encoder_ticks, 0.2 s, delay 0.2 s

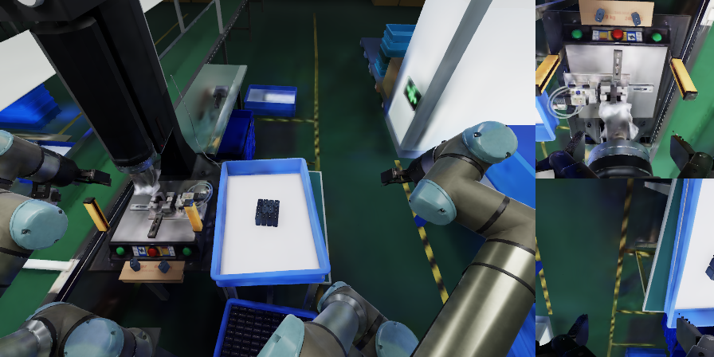R joints 45 -127 111 -95 -70 -40, 376 -438 444, 47 2 -88, -1 100 2, 88. L joints 73 -127 113 -103 -82 -14, 367 452 448, 48 2 -87, 0 100 2, 87. Camera -115 -68 997, 67 2 -74, 1 -100 -1
2565,602,3312,965,1252,1590,88,2877,597,3330,872,1119,1889,87

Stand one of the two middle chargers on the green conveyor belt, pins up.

2565,602,3312,965,1252,1590,88,2758,679,3320,876,1125,1777,88
